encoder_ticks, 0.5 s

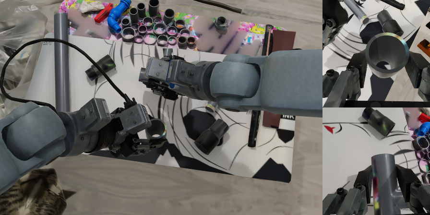R joints -135 -61 71 97 86 -10 5, 586 -22 69, 49 46 -75, 85 -43 29, 33. L joints 129 48 -74 -107 -81 10 23, 434 -15 133, 8 -70 -71, -99 -14 2, 43. Camera 171 41 1043, 32 -7 -94, -22 -97 0
517,1356,2856,3149,3028,1933,2107,33,3517,2590,1203,831,1122,2157,2310,43

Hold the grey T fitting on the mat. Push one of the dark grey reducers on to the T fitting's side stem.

499,1345,2821,3204,2920,1979,2245,0,3460,2579,1220,951,1132,2183,2526,0
